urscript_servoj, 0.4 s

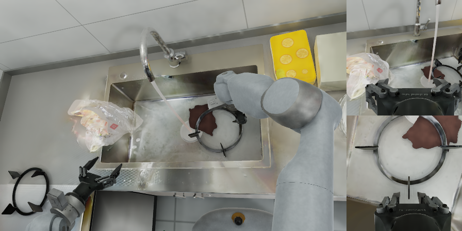R joints 12 83 -104 56 39 -23 -43, 514 -83 64, -1 0 -100, 97 24 -1, 40. L joints 128 -72 -74 -136 -29 31 30, 303 342 331, 79 -21 -57, -25 -97 0, 102. Camera 140 -212 1169, 33 34 -88, 4 -94 -35
servoj([0.2008, 1.4540, -1.8070, 0.9818, 0.6846, -0.3945, -0.7421]) # right
rq_move(154) # right
servoj([2.2425, -1.2538, -1.2992, -2.3792, -0.4997, 0.5393, 0.5293]) # left
rq_move(0) # left

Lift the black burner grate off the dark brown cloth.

servoj([0.1221, 1.4560, -1.7433, 0.9085, 0.5960, -0.3864, -0.7625]) # right
rq_move(155) # right
